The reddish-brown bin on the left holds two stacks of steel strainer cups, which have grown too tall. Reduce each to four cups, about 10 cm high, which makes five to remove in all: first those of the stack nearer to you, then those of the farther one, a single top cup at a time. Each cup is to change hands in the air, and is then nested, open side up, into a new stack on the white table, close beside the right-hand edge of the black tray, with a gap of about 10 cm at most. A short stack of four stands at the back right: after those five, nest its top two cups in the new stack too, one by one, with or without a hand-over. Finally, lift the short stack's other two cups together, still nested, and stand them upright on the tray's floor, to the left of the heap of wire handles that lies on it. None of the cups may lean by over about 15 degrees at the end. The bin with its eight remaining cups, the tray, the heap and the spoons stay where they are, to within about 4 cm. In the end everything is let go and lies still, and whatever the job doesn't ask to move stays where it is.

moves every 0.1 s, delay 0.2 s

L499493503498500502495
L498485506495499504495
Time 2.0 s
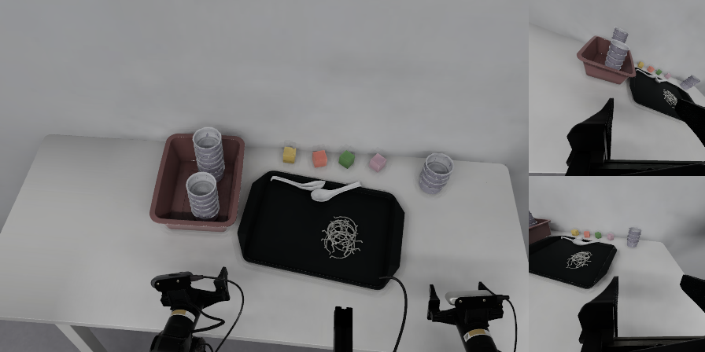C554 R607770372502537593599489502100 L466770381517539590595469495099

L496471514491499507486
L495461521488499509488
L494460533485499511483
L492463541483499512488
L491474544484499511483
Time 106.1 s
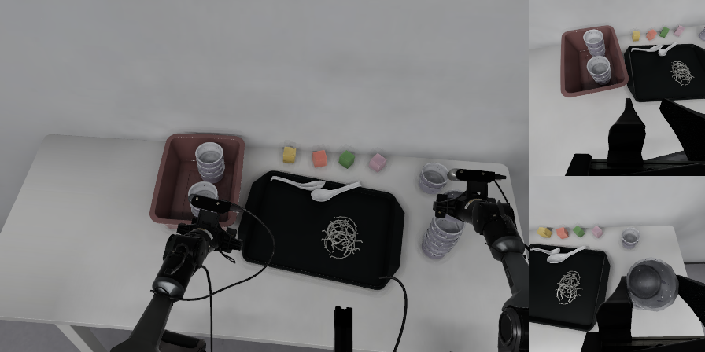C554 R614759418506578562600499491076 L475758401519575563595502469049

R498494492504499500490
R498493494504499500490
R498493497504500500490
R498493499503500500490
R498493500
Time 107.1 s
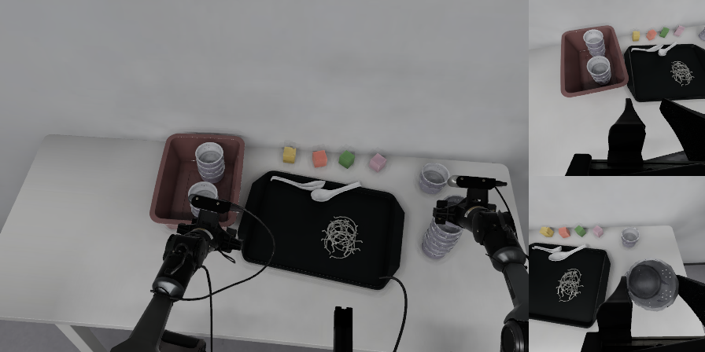C554 R614758415506576564600499491076 L475758401519575563595502469049

hold
hold
hold
R500504500
R500508499
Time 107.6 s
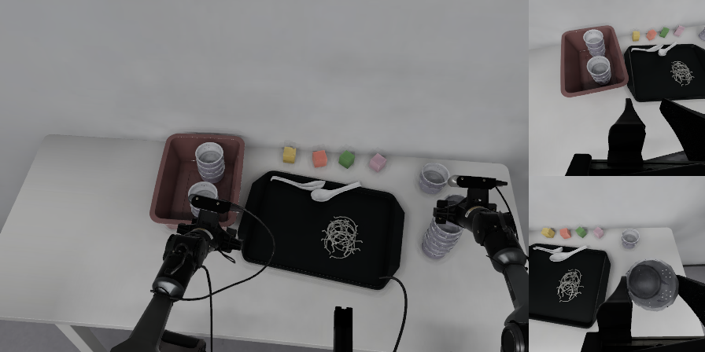C554 R614758415506576565600498492076 L475758401519575563595502469049

R500511498
R500512498
R501512499
R501512500
R501513501
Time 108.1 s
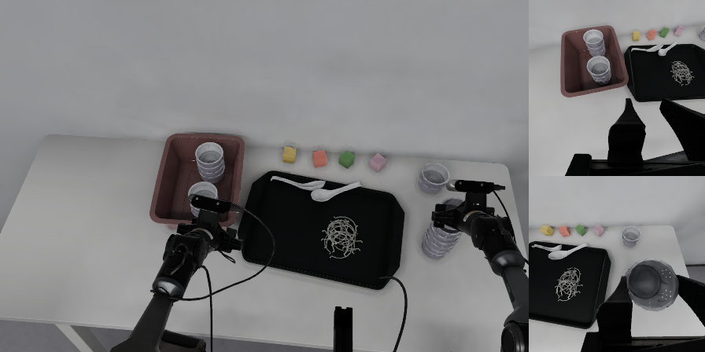C554 R613761414506576565600499493076 L475758401519575563595502469049

R501514501
R501512496
R501510492
R501509494494501501490
R501507499489501501490
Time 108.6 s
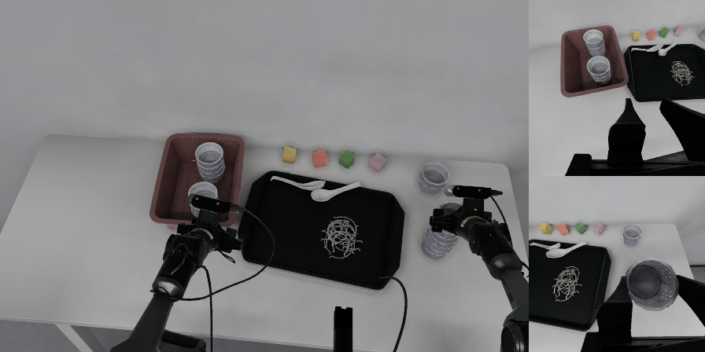C554 R613765413506575566600499493076 L475758401519575563595502469049

R501507502485501501490
R501509503483500501490
R501508503487500501490
R501506503492500501490
R501505503496501501490
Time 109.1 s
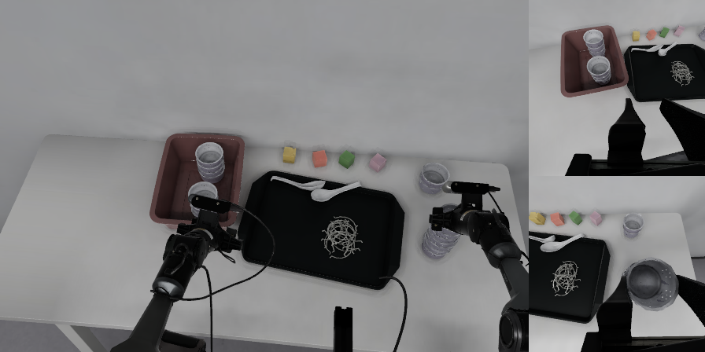C554 R613767414505583556600499493076 L475758401519575563595502469049

R501503502497501500490
R502503501497501500524
R502502501498501500524
R502503500497501500516
R502503499
